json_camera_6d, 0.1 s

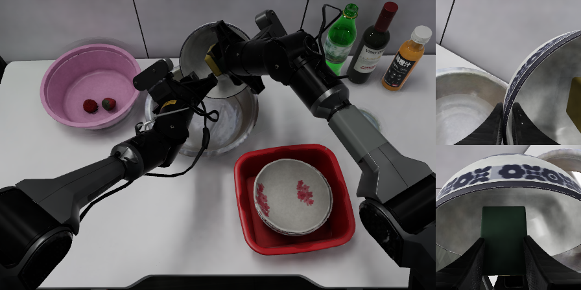R 5 -164 743, -46 -16 87, 55 72 42, 34. L -55 -135 799, 14 -59 80, 81 -40 -44, 8. Camera 846, -2 -45 -89
{"right": {"position": [0.005, -0.164, 0.743], "rotation": [0.700, -0.671, 0.244, 0.547, 0.723, 0.421], "gripper": 0.034}, "left": {"position": [-0.055, -0.135, 0.799], "rotation": [-0.573, -0.703, -0.420, 0.807, -0.396, -0.437], "gripper": 0.008}}

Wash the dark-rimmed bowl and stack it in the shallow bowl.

{"right": {"position": [-0.003, -0.172, 0.777], "rotation": [0.656, -0.689, 0.308, 0.554, 0.717, 0.423], "gripper": 0.000}, "left": {"position": [-0.055, -0.136, 0.799], "rotation": [-0.573, -0.703, -0.420, 0.807, -0.396, -0.437], "gripper": 0.000}}
